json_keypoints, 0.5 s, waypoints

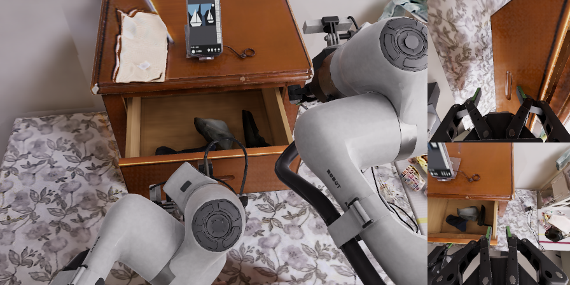R 423 -191 539, 54 8 -84, 15 -99 0, 40. L 308 19 360, 59 4 -81, 80 8 59, 90. Camera -118 15 1123, 60 -1 -80, -2 -100 0
{"right": {"points": [358.4, -200.9, 639.6, 418.7, -161.1, 539.2, 427.7, -220.5, 539.1]}, "left": {"points": [237.3, 13.7, 456.7, 352.0, 23.2, 392.2, 263.6, 14.5, 327.4]}}

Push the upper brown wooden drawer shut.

{"right": {"points": [358.4, -200.9, 639.9, 418.7, -161.7, 539.4, 427.6, -220.0, 539.3]}, "left": {"points": [317.6, 21.9, 441.5, 440.1, 31.2, 392.8, 360.4, 25.1, 316.5]}}
